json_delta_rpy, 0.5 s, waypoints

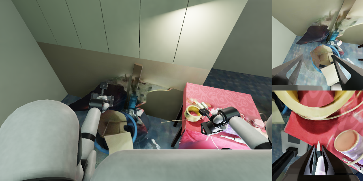R 395 -344 13, 15 4 -99, 23 -97 -1, 23. L 589 280 93, 74 12 -66, -3 -98 -21, 89. Base. Camera 64 61 712, 69 0 -72, 0 -100 0

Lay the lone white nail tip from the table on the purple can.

{"right": {"position": {"x": 3.4, "y": -0.7, "z": 0.4}, "rotation": {"roll": -0.2, "pitch": -0.3, "yaw": 0.0}, "grip": 0.21}, "base": {"forward": -0.3, "left": -0.1, "turn_left": 0.0}}
